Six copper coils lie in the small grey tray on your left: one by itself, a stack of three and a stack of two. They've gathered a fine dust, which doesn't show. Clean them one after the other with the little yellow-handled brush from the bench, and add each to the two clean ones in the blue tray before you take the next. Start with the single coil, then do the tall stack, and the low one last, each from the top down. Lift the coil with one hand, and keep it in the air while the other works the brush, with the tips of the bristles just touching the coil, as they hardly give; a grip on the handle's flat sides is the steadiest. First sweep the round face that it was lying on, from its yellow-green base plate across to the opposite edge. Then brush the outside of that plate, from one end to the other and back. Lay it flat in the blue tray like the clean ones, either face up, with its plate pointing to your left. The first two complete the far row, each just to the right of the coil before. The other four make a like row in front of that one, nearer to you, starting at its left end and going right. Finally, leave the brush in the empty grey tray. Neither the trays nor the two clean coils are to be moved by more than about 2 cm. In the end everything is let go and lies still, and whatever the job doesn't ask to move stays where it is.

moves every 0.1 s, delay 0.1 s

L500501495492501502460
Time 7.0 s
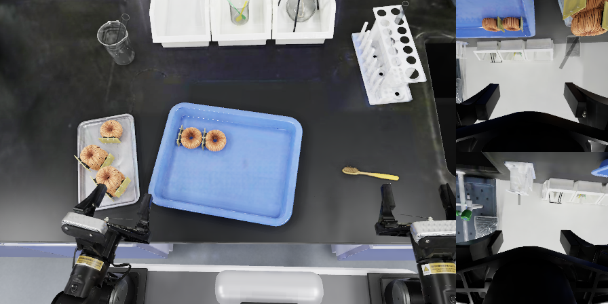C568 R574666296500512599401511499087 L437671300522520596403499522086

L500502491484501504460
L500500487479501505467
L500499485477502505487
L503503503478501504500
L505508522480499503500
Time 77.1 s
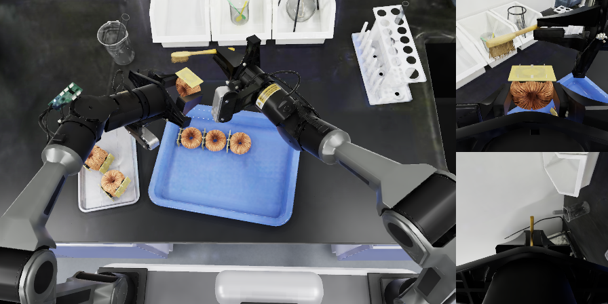C568 R485649362436506576479594475004 L471661348560557556569499427053

R532480498 L500500500526523526490
R532486501496502506498 L500501500533528532490
R530494504492505512498 L499501500538532537490
R530500506489507516498 L499502500542536542490
R531500507488508519498 L500502499543537543490
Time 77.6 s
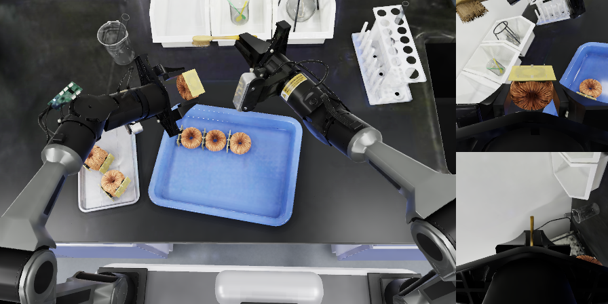C568 R497640363438503578471592473004 L470661349559557558529552420053

R533498507489509521498 L500502499543538544490
R534497507489509521498 L500502498544538544490
R534498506490509521498 L500502498544538545490
R534499506490509521498 L501503498545539545490
R534500505491509522498 L501504498544539545490
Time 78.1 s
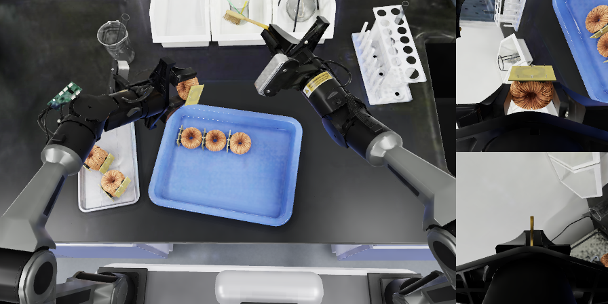C568 R511637365448499586444576467004 L469660351558555560453583470053

R535501505491509522498 L500504497544539545490
R536501504492510522498 L500505497544538545490
R536502503493510521498 L500505497544538545490
R536503502493509521498 L500506497544538545490
R536504502493509521498 L500505497544538544490
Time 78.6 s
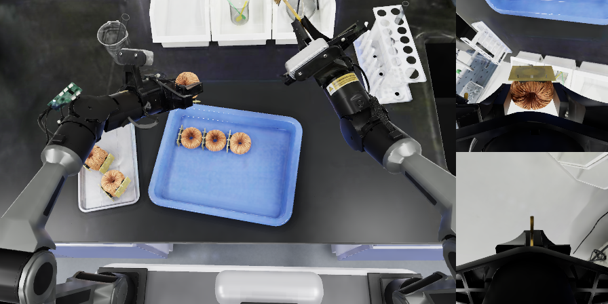C568 R525634366462494592420552470004 L470658352560553561420534549053

R536504501494509521498 L510514494527532534490
R535505500495509521498 L520523491511525526490
R536507499495509521498 L528531488499520520490
R536508499495509521498 L530536488495519519490
R537509498496509521498 L530537487494518518490
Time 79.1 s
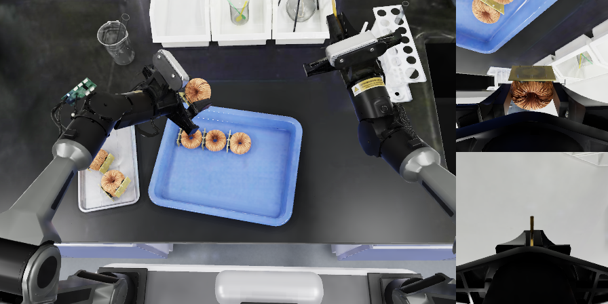C568 R540631365477491597405523480004 L477663349561560552444486582053

R536509497497509520498 L530536488494518518490
R524510499497507513498 L529534489495517519490
R511511501498504506498 L528533489495517519490
R503512503 L527533489495517519490
R499513503 L526533490496518519490
